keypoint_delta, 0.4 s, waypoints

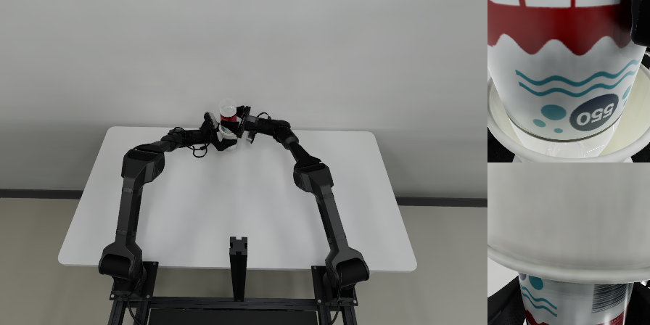R -56 767 743, -97 -5 25, -25 1 -97, 61. L -45 860 738, 86 34 38, 40 0 -91, 74. Camera 934, 1 82 57, 100 -1 0

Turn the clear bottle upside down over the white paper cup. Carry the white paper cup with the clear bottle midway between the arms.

R501505499487501456509500535 L499500500497502506499502497
